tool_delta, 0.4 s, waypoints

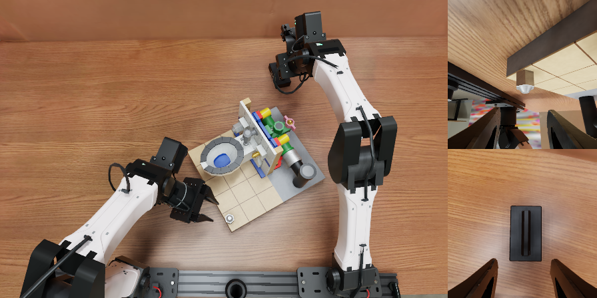R 184 784 557, -13 87 48, 97 0 25, 49. L -32 790 139, 65 73 -20, 33 -3 95, 41. Camera 888, 0 93 36, 100 0 0

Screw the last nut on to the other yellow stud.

R500500500500500500499 L501501561503496500509
